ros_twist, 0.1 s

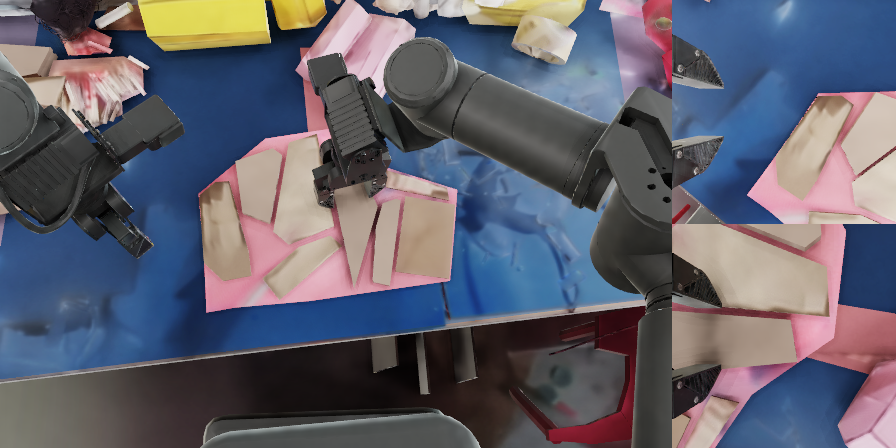R 456 -36 17, 0 0 -100, 28 -96 0, 56. L 366 262 114, 0 0 -100, -74 -67 0, 48. Camera 149 1 854, 29 -1 -96, 0 -100 1

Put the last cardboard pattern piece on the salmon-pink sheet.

right_twist: {linear: {x: 0.000, y: 0.000, z: 0.000}, angular: {x: 0.00, y: 0.00, z: 0.00}}
right_gripper: {position: 0.047}
left_twist: {linear: {x: 0.000, y: 0.000, z: 0.000}, angular: {x: 0.00, y: 0.00, z: 0.00}}
left_gripper: {position: 0.049}
